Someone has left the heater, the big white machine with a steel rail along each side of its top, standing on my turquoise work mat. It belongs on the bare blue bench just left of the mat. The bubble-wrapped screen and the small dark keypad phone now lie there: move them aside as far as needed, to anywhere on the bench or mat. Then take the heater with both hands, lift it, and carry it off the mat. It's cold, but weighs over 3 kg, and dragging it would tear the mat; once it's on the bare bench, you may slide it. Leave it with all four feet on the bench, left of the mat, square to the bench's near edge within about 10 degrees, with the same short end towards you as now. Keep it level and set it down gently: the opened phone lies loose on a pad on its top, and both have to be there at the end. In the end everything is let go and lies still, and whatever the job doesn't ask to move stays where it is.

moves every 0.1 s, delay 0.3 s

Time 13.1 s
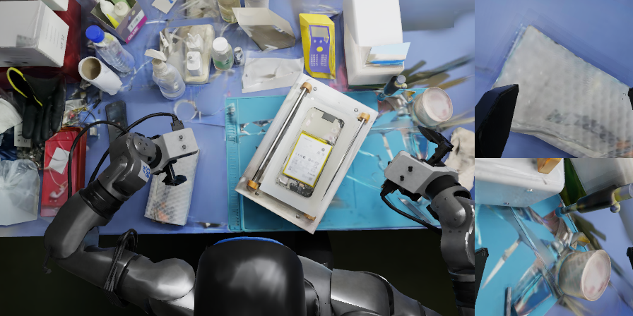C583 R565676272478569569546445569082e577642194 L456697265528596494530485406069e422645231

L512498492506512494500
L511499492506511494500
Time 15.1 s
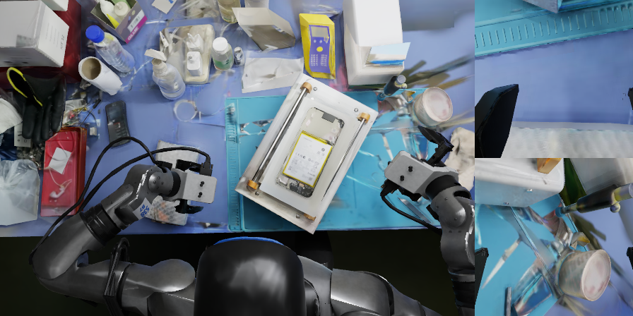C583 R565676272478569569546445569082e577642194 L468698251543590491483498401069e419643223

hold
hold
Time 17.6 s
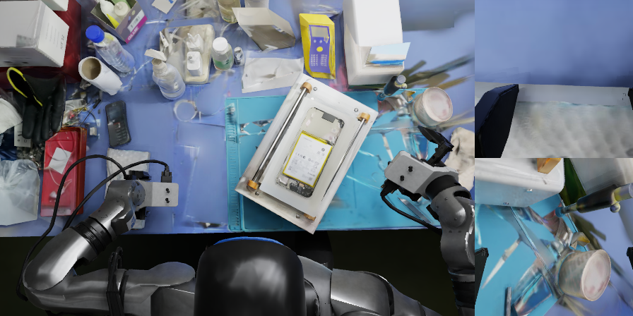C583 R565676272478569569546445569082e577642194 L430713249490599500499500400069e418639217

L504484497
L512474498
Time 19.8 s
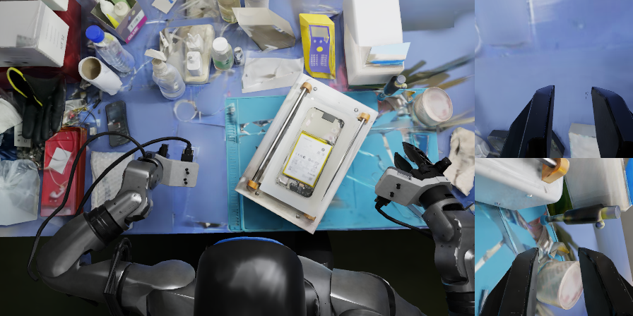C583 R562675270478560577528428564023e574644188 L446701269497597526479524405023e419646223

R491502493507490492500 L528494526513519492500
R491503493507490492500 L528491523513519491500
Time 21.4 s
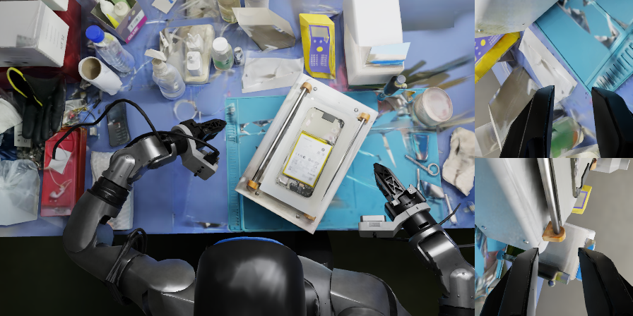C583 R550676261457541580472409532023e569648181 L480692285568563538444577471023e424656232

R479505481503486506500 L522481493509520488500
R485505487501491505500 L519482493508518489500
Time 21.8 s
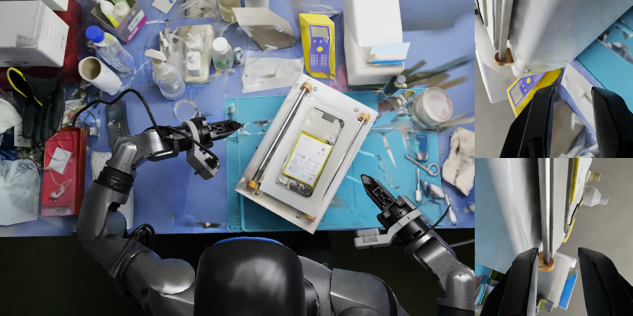C583 R544677256444535575468407520023e568650180 L488687283583550525451586491023e428659236

R497501497 L508489496504508494500
R497501498 L507490496503506495500
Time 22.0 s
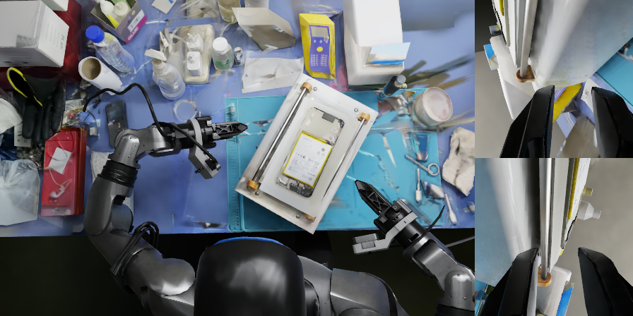C583 R542678254440534573468407517023e567651180 L491685282588544518455590500023e430660239

R497501498 L508488497503506494500
R498501498 L509488496503507494500
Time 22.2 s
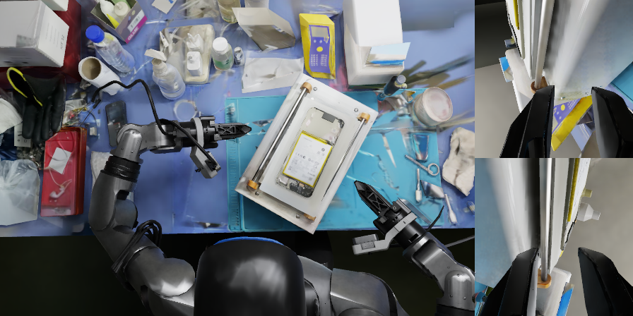C583 R542678254440533572469407517023e567651180 L493684281591540512459591505023e432661240

R498500499 L508489497503506494500
L508489497503506495500
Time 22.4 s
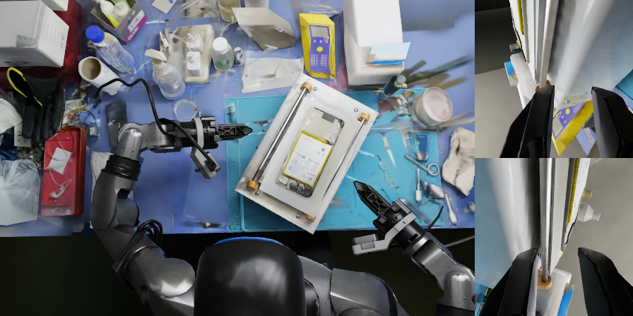C583 R542678254439533572469406517023e567651180 L493683280592539511460592507023e432661241

L508489497503506495500
L508489498503506495500
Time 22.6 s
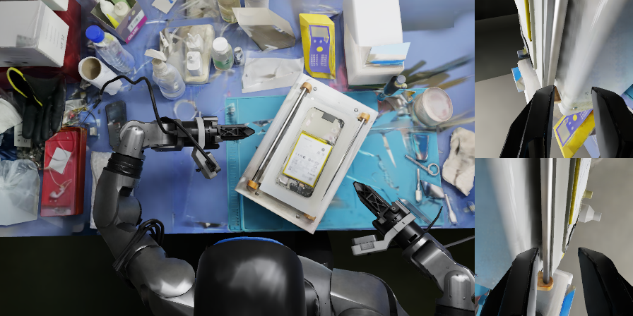C583 R542678254439533572470406518023e567651180 L495682279593536507464593510023e433661242

L506491499502504496500
L504492500502502497500
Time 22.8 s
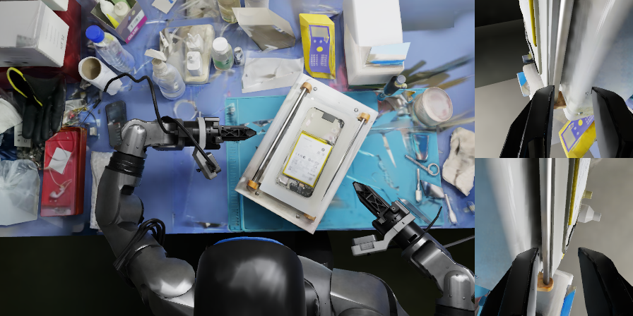C583 R541678254439533572470406518023e567651180 L496682278594534505466593512023e434662243

L503492500502501497500
L503492500501501497500
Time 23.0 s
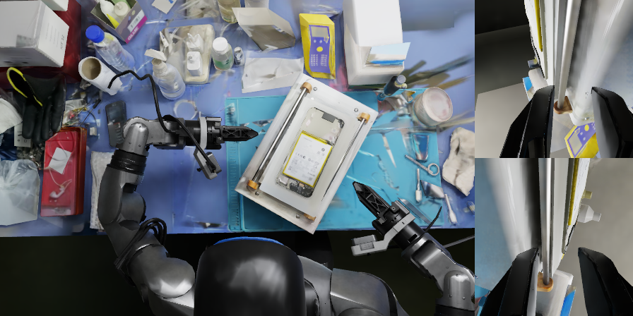C583 R541678253439533572471406518023e567651180 L497681278595532502468594513023e435662243

L503493499
L503493499
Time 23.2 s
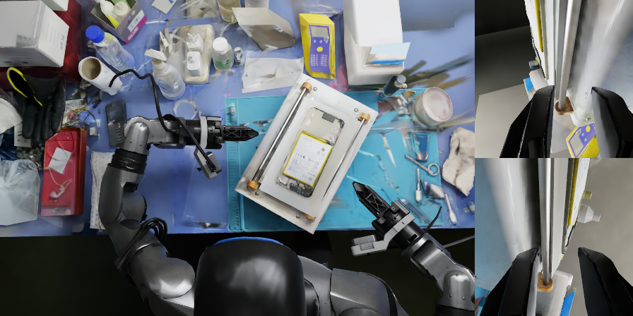C583 R541678253439533572471406518023e567651180 L497681278595532502468594514023e435662244

L503493499
L502495500
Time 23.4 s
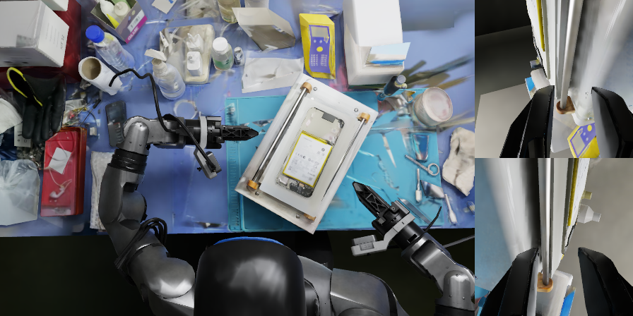C583 R541678253439533572471406518023e567651180 L497681278595532502468594514023e435662244

L501497500
hold
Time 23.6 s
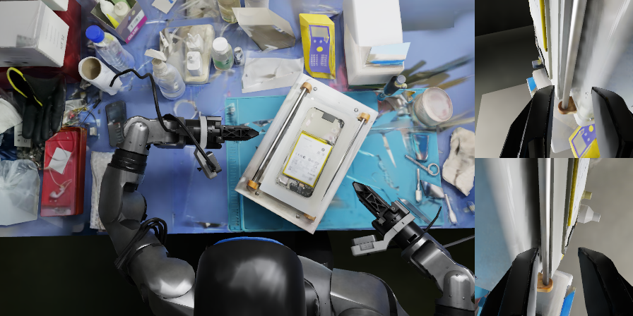C583 R541678253439533572471406518023e567651180 L497680278595531502469594514023e435662244

hold
hold
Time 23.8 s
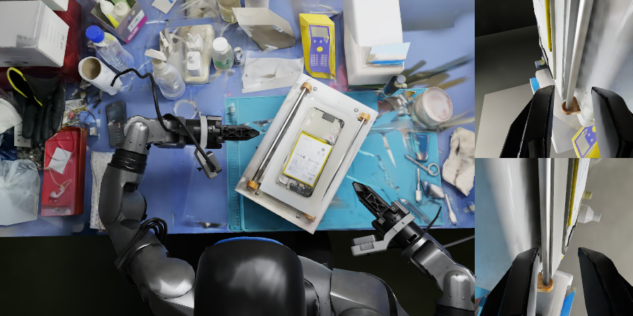C583 R541678253439533572471406518023e567651180 L497679278595530501470594515023e435662244

R493504507 L510503500
R487508513 L518505501
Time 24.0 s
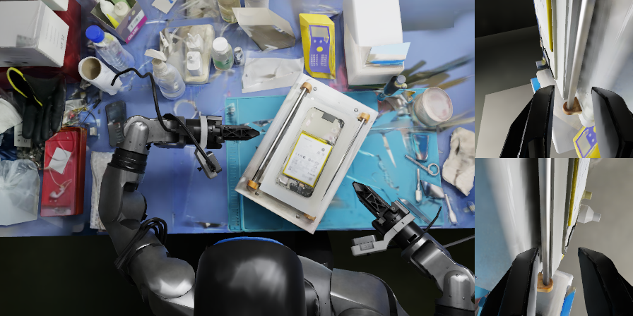C583 R541678253439533572471406518023e567651180 L497679278595530501470594515023e435662244

R487508514 L517505501
R489508512 L514506500
R490507511 L513505500
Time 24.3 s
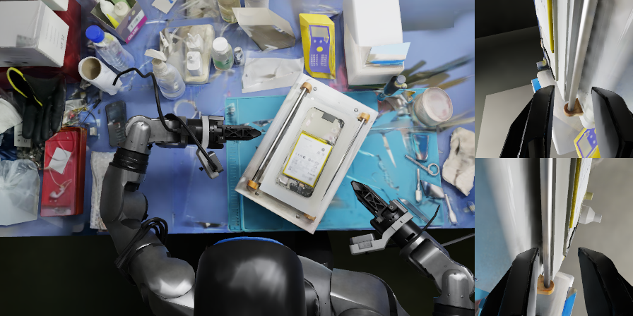C583 R540679255439533572470406518023e567652181 L499679278596529501471595515023e436662244

R491506510 L513505500
R494505506 L507505500
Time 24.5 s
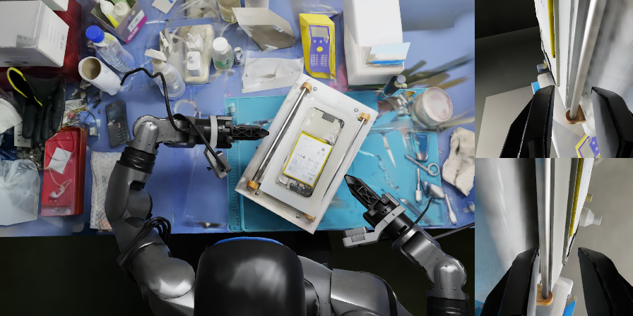C583 R538680257438533572471406518023e568654183 L502680278596529501471595515023e438663245

R495504505 L506505500
R495503505 L506505500
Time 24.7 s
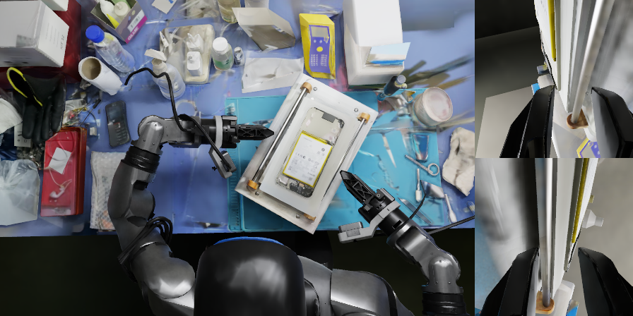C583 R536681259438533572471406518023e568656184 L505681278596529501471594515023e439664245

R495502506 L507505500
R495502506 L506505500
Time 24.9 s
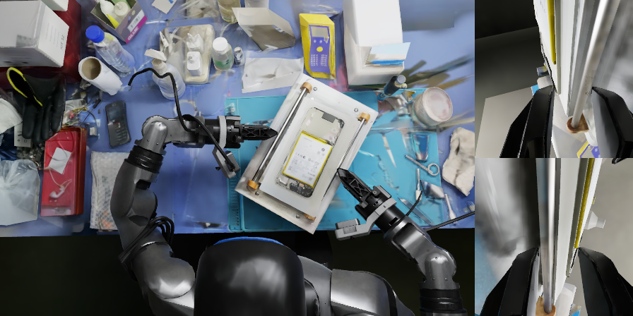C583 R535682260439533572471406519023e568657185 L506681278596529501471595515023e439664245

R495502506 L506505499
R495503506 L507505498
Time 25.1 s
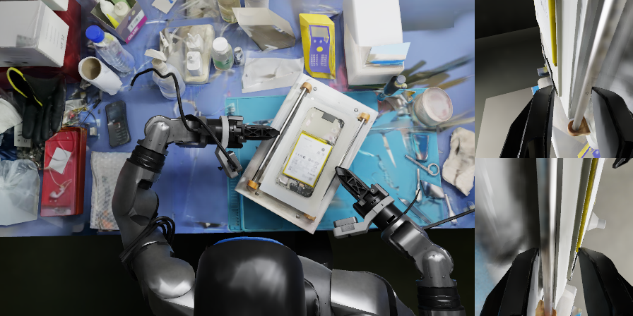C583 R534682261439533572471406519023e568658186 L507681278596528501472595515023e440665246

R496502504 L506504498
R498501502 L504503497
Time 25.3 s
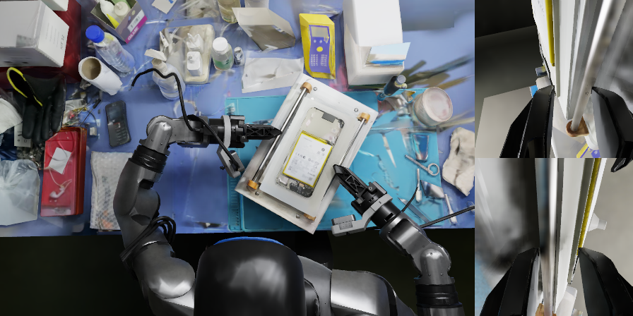C583 R533683262439533572471406519023e568659187 L508682279596529502471594515023e440665246

L503502496
L502501497
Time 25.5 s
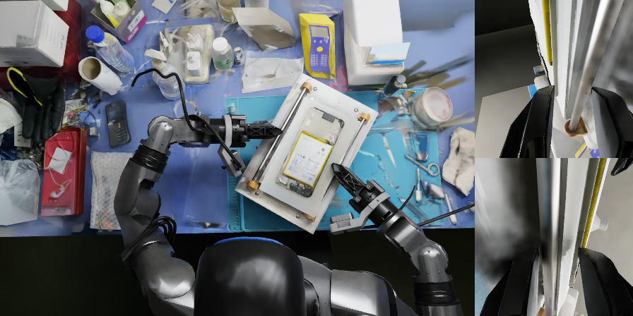C583 R533683263439534571471406519023e568660187 L508682279595530503470594515023e441665246

L502501497
L502501497
